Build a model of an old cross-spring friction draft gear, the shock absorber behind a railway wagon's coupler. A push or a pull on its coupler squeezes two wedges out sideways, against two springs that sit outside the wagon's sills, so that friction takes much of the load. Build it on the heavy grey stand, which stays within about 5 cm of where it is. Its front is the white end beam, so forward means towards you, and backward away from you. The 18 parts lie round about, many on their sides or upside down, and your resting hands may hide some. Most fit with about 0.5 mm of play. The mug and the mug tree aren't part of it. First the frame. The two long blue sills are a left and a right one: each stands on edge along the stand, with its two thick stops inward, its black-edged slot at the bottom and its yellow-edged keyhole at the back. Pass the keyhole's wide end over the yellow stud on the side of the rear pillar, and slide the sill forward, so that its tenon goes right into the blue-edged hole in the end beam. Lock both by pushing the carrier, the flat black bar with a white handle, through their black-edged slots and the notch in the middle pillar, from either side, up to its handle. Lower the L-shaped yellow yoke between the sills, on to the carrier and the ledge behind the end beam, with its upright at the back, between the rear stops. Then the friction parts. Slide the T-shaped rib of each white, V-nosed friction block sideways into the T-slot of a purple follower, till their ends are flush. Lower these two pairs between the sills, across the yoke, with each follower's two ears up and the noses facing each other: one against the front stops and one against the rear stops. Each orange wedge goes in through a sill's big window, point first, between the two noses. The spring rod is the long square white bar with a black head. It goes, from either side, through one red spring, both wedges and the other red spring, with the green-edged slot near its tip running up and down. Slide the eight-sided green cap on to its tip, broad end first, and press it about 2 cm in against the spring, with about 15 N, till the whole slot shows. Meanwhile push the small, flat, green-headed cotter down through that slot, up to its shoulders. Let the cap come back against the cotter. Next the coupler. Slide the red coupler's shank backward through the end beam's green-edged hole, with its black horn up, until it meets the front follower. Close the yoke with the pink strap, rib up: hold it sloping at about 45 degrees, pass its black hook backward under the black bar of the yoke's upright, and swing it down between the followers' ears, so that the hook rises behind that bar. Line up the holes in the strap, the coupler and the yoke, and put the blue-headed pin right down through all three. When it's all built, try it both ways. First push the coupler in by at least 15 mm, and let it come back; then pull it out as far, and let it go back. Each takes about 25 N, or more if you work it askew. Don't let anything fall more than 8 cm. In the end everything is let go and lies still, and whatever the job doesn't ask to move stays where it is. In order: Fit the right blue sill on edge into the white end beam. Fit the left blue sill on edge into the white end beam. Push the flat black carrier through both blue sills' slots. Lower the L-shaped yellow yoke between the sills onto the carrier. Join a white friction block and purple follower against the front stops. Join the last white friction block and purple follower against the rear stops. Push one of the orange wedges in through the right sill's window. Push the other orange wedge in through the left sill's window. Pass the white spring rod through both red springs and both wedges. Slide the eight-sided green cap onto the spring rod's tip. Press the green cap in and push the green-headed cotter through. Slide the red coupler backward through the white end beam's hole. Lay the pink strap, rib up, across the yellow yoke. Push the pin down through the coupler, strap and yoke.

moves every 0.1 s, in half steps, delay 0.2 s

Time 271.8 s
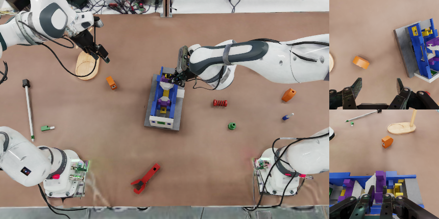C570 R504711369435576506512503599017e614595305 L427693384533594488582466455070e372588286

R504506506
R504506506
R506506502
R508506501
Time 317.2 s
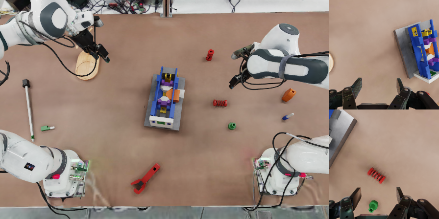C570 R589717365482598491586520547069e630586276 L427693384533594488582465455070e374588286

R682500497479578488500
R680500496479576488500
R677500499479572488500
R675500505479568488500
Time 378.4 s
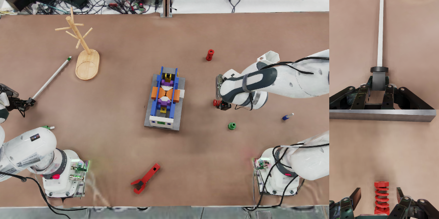C570 R570749356475597501506500600070e617592299 L308755356522589541588500452025e347597305

R489522507
R491518507
R493518508
R495516509
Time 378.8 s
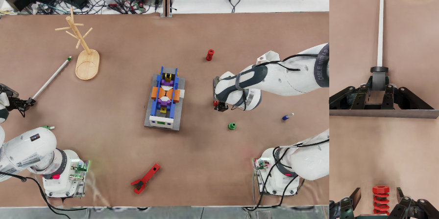C570 R568754356475597501506500600070e614595305 L308755356522589541588500452024e347597305

R495514509
R497510509
R498506510
R498502510501500503491
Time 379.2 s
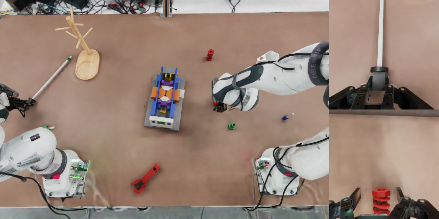C570 R567756355475597501506500600070e612596308 L308755356522589541588500452024e347597305

R499500508501500503491
R499498508502500501486
R501498509500502500494
R502498507500502500489
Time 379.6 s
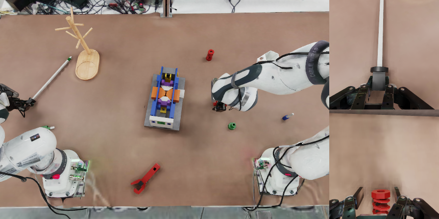C570 R567757356475597501506500600061e612597309 L308755356522589541588500452024e347597305

R502498505500500500494
R501498503500500500460
R500498500500500500460
R499498497500498500460
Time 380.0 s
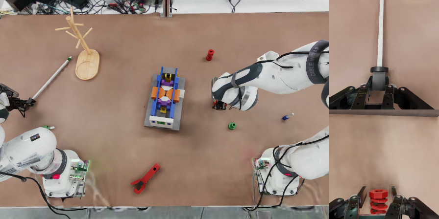C570 R567757357475597502507500600050e612597309 L308755356522589541588500452024e347597305

R499500497500498500461
R501500498500500500466
R501500498500500500466
R503500499500500500466
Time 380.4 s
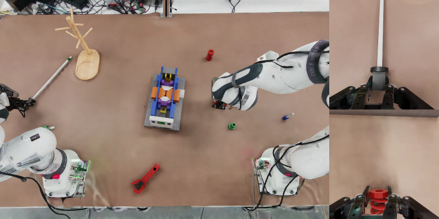C570 R567757357475597502506500600034e612597309 L308755356522589541588500452024e347597305

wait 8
R503484499 L500482500
R503470499 L500464500
R501442498 L501436498
R501416498 L505408493498502499490
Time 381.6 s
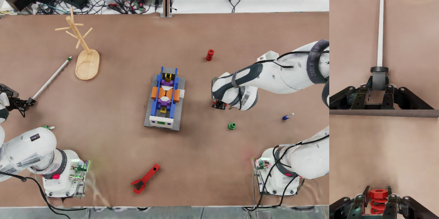C570 R566757357475597502506499600034e612597309 L308755356522589541588500452024e347597304

R483378494 L539392463496514500490
R466346488497506501490 L579386431496528500490
R440326484497506501490 L630406401496546500490
R421318482499508502490 L664426383496556500490
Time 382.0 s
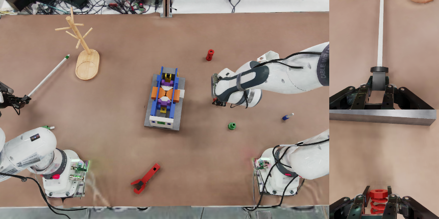C570 R565749359476597502504499600034e616594302 L307747356522590538586501448024e351593298

R401330485499508502490 L686440404496566500490
R382346491499508502490 L693448432496570500490
R358378497497506501490 L688450482496574499490
R340406501496506500490 L680452515496576499490
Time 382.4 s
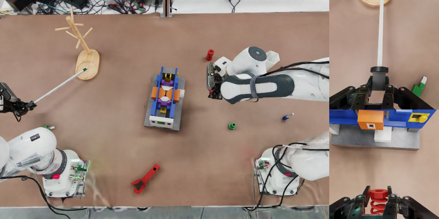C570 R551722359475597503506498600034e624588286 L329737342533591527564499423024e364587278

R325436506496508500490 L660458552496576499490
R316460509494508500490 L640462577497578497490
R307486514494508500490 L602468612498576495490
R302502517492508499490 L568474640497576490490
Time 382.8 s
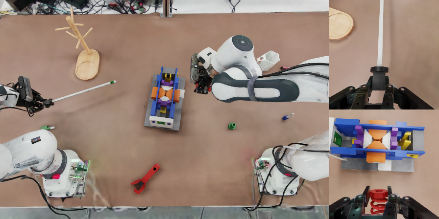C570 R532710358474596505507496600034e622588284 L351731347542590515535500406024e371587270

R299514520492508499490 L534496645495566492490
R299518520492508499490 L512518641492556493490
R301526521492508499490 L510548600491542495490
R303532521494508498490 L516564561491530497490
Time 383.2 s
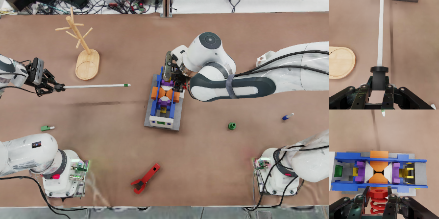C570 R506708359473596505508497600034e612593297 L364724367549587504502503400024e368587281

R311552522495508496490 L520562522492520499490
R316570524497508497490 L523550502494512500490
R344590524498508495490 L516526497497506501490
R372602523500508496490 L509508499
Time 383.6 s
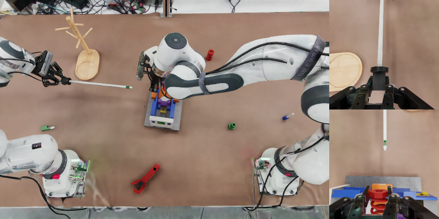C570 R479713360472596503509499600034e597605310 L366733377551586494488501401024e364592300

R422598520501506496490 L504500500
R460586517501506496490 L504498500
R486560514503506497490 L504498500
R496540511505506498490 L504498500
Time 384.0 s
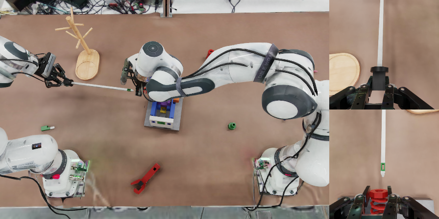C570 R462730362473596501510502599034e583621317 L367735377551586493487500401024e364593303

R497516508505506498490 L504498500
R494504504505506498490 L503496499
R493498502505506498490 L501496498
R493496502505506498490 L497496497
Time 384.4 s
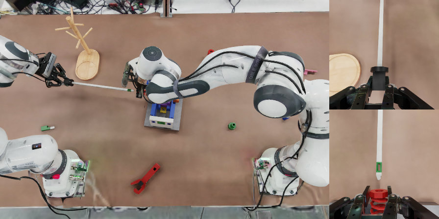C570 R463735363473596501511502599034e581625319 L368735377550586493486500401024e364593303

R493496502505506498490 L497496497
R493496502505504498490 L497496497
R493496502505504498490 L500496496
R495496502 L501496496
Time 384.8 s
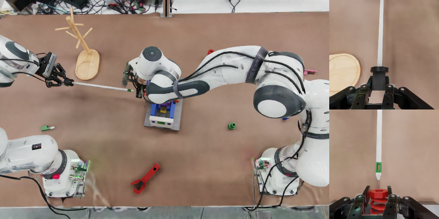C570 R462735363474596501512502599034e580625319 L367735377550586493486500401024e364593303

L503498497
L504498495
R503500503 L502500494
R506502502 L502500494
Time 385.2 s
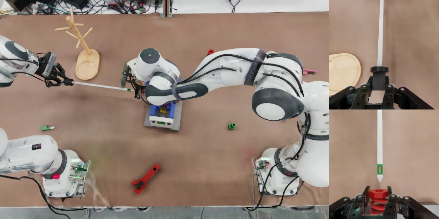C570 R461735363474597504513499599034e579625317 L367735378550586493486501401024e364592303

R504502500 L501500496
R503502499
R503502497
R503502497
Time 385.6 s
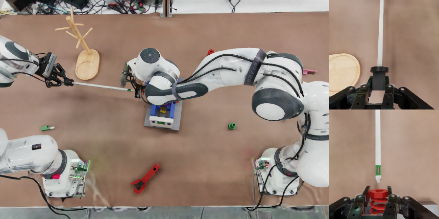C570 R461735363474597504513499599034e579625317 L368735377550586493486500401024e364592302

R503502497
R503502497
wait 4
R504500500
R508500501
R512500502
R515500501498498499490
R511498500
R508496496
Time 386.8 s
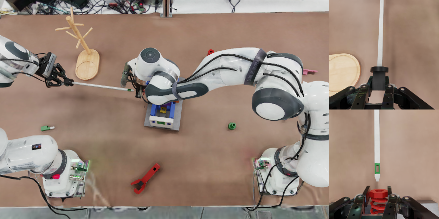C570 R462735364475597504514499599034e579625318 L368735377550586493487500401024e364592302

R506496496
R505496493
R507496494
R506494496
R507494498
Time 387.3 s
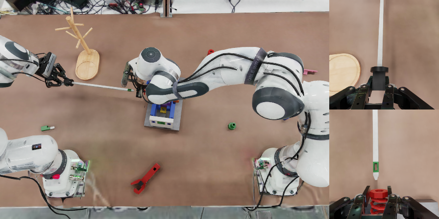C570 R463736364475597504514500599034e580625318 L368735377550586493487500401024e364592302

R507494498
R507494498
R507496498
R505498498
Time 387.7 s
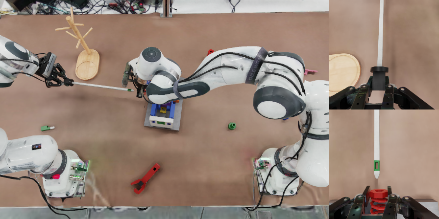C570 R464735364475597503513500599034e580625318 L368735377550586493487500401024e364592302

R505500498
R504502500
R504504500
R504504500
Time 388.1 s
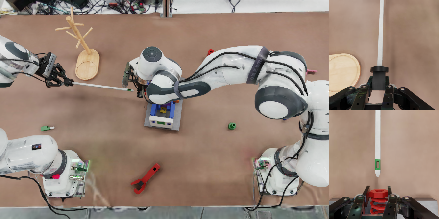C570 R464735363475597503512500599034e581624318 L368735377550586493487500401024e364592302

R504504500
R504504500
R504504500
R504504500
R504504500
R502504501
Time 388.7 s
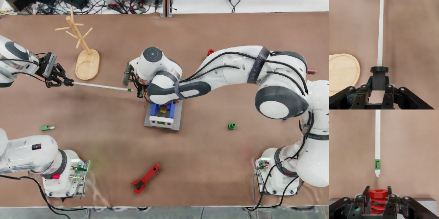C570 R464735363475597503512500599034e581623318 L368735377550586493486500401024e364592302

R502504501
R502504501
R502504501 L502500501
L506500500
L512500502
L516498502
L515498501
L515500501
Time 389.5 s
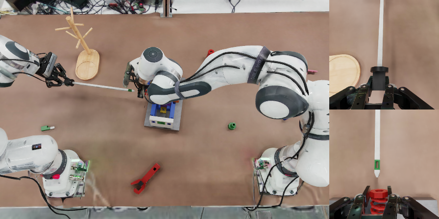C570 R465735363475597503512500599034e581623318 L369735377550586493486500401024e364592302

L515500499
L513500499
L516500497
L518500498
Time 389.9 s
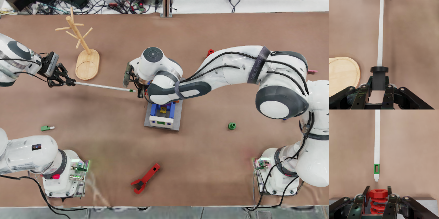C570 R465735363475597503512500599034e581623318 L371735377550586492485499401024e365592302

L518500496
L518500496
L514500497
L512500496
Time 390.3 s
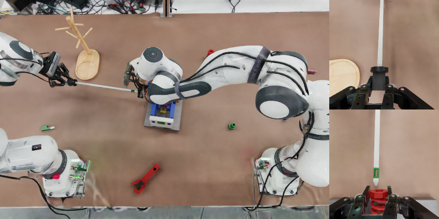C570 R465735363475597503512500599034e581623318 L373734377550586491485499401024e365592302

L510502497
L509502499
L509500499504494500490
L508498501504494500490
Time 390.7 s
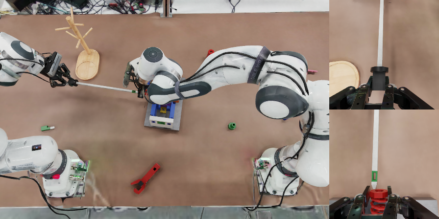C570 R465735363475597503512500599034e581623318 L374734376550586491484498401024e366592302

L508498501504494500490
L508498501504494500490
L508502501504496500490
L508508501
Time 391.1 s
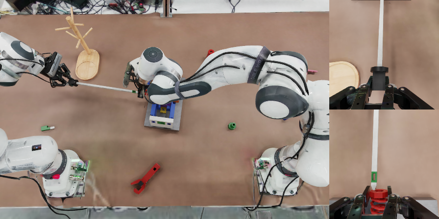C570 R465735363475597503512500599034e581623318 L374734376550586491484498401024e366592302

L506510502
L504508501
L504504501
L501500503
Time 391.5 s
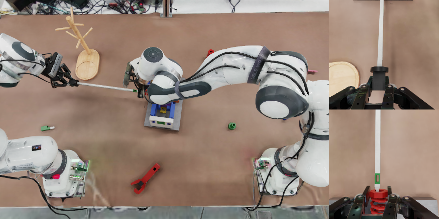C570 R465735363475597503512500599034e581623318 L375735376550586492486499401024e366592301

L503500503
L504498501
L506500500
L509500499
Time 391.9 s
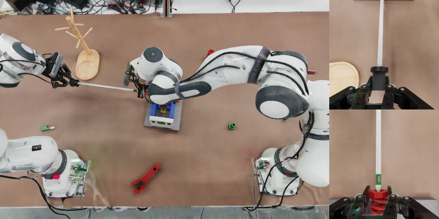C570 R465735363475597503512500599034e581623318 L375735376550586492486499401024e366592301

L513500499
L515500499
L518500498
L520500497
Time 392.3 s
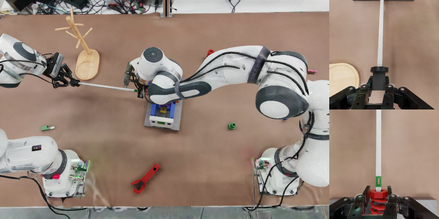C570 R465735363475597503512500599034e581623318 L377735376550586493486499401024e367592301

L519500494
L519498494
L519498494
L518498496
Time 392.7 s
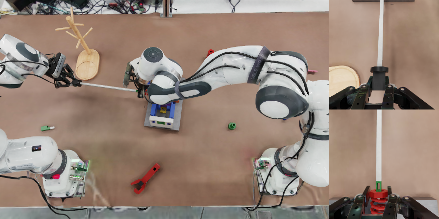C570 R465735363475597503512500599034e581623318 L379735376550586493486500401024e367592301

L519498494
L521498495
L518500496
L518500496
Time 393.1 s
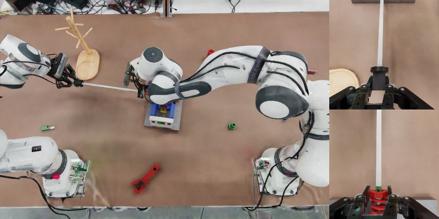C570 R465735363475597503512500599034e581623318 L381735376550586493486500401024e368591300

L518500496
L517500495
L518500496
L519500494
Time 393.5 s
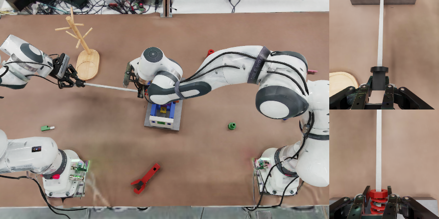C570 R465735363475597503512500599034e581623318 L384735376551586493486500401024e368591300

L518500496
L518498496
L518498496
L517500495
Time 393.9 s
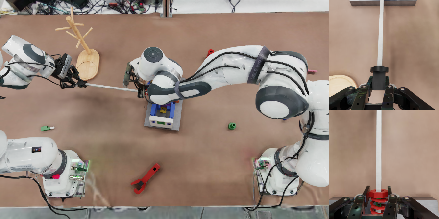C570 R465735363475597503512500599034e581623318 L386735375551586493486500401024e369591300

L518500496
L519500494
L518500496
L517500495
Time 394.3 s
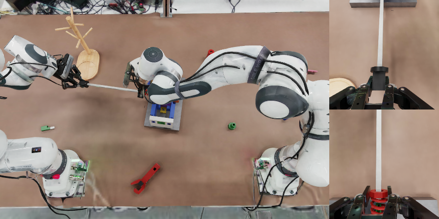C570 R465735363475597503512500599034e581623318 L389735375551586493486500401024e370591299

L514500497
L511500498
L510500497
L508500496
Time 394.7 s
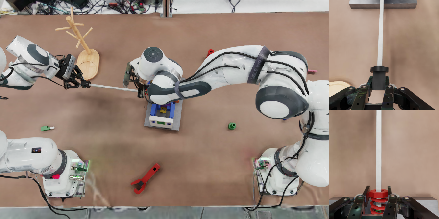C570 R465735363475597503512500599034e581623318 L391735374551586493486500401024e370591299

L505498498
L505496498
L505494498
L505494498
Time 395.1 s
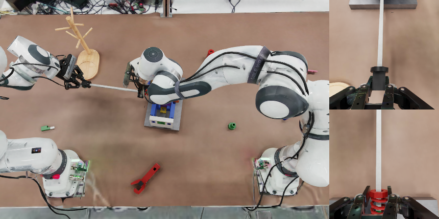C570 R465735363475597503512500599034e581623318 L392735374551586493486500401024e370591299

L505500498
L505504498
L505506498
L504506500
L504504500
L504502500
